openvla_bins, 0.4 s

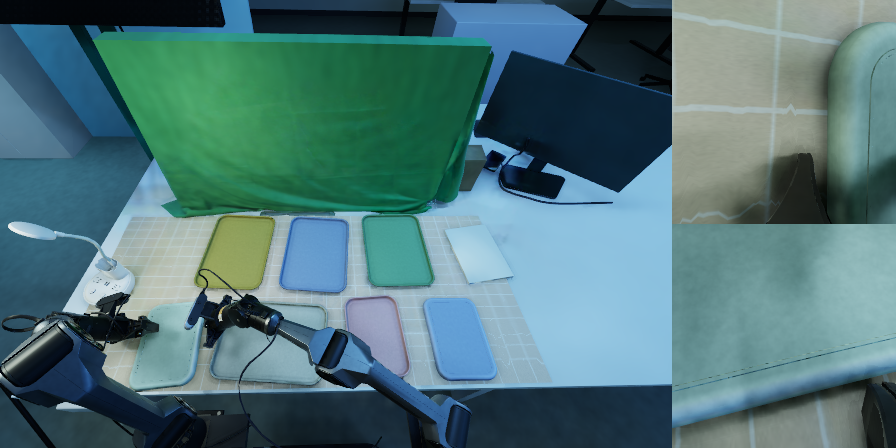R -379 295 842, -69 37 62, 14 -77 62, 0. L -552 306 824, 27 36 89, 94 -28 -17, 60. Camera 870, 2 -63 -78

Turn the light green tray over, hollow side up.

128 129 128 128 128 128 0 138 127 128 128 128 128 152
